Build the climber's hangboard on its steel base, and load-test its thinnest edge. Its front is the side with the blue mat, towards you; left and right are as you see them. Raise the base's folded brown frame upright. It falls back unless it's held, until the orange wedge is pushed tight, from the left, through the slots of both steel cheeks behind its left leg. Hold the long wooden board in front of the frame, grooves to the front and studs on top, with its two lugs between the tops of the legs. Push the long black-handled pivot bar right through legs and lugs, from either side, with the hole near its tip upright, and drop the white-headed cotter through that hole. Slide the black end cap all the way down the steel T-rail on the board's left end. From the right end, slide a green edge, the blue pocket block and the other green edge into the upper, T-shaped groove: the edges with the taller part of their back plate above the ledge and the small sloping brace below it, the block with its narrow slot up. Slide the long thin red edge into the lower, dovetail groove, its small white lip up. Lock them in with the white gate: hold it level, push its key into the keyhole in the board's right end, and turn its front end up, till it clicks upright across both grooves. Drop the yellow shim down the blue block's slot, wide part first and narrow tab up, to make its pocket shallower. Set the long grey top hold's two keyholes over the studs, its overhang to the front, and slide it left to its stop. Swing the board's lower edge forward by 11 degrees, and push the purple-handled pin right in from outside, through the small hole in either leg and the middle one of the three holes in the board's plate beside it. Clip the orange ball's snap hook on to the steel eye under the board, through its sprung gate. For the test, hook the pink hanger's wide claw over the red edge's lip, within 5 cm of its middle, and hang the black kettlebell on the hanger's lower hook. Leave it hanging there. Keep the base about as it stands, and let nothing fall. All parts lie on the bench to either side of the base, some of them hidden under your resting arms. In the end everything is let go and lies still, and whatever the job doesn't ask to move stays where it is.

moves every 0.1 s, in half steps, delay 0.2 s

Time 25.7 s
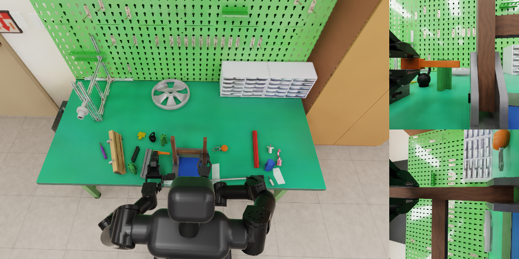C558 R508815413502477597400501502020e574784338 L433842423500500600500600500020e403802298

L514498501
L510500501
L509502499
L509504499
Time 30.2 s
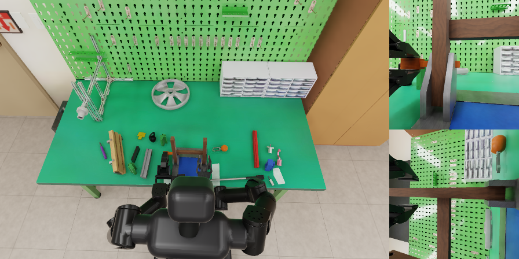C558 R508816405500475597400501501043e575786336 L449842422502501600501600499020e411805300

R500508474 L509500499
R501506478 L507500500
R500504481e508516471 L507502500
R499504484e510518466 L509502499
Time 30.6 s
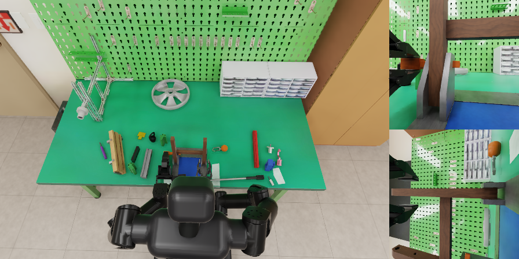C558 R508818399501476597400500501043e577790329 L450842422501501600501600499020e412805300

R504508483 L509500499
R501504490 L509500499
L513500499
L519500500
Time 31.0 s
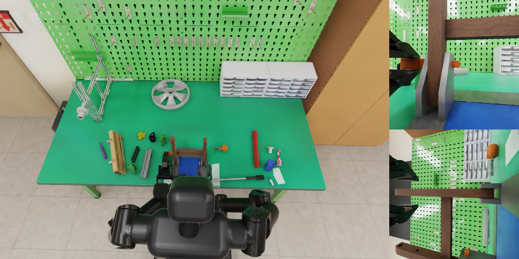C558 R508819396501476597400501501043e578792326 L450842422501501600501600499020e412805300

Re503508486 L518500498
Re503508486 L515500498
L511500498
L511500498
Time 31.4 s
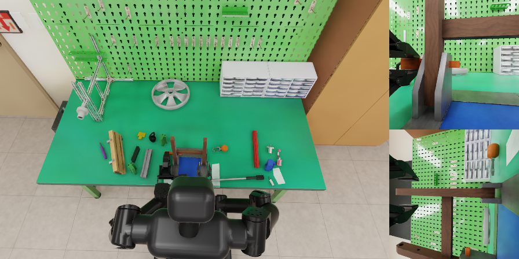C558 R508819396501476597400501501043e578793325 L451842422501501600500600499020e413805300

L511500498
L509500499
L508500498
L508500498
L508500498
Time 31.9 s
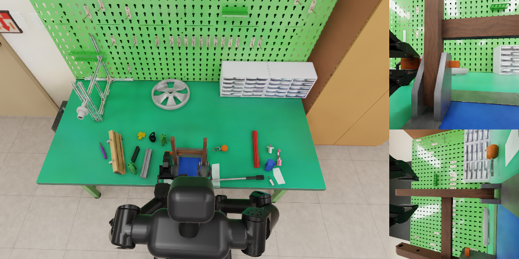C558 R508819396501476597400500501043e579793324 L451842422501501600500600499020e413805301

L506500499
L506500499
L506500499
L506500499
L506500499
L506500499
L506500499
L506500499
R523508500489508509500 L503500498
R544514499478516518500 L502500499
R555516497474518523500 L502500499499500498521
R553516495475518525500e524508462 L502500499499500498521
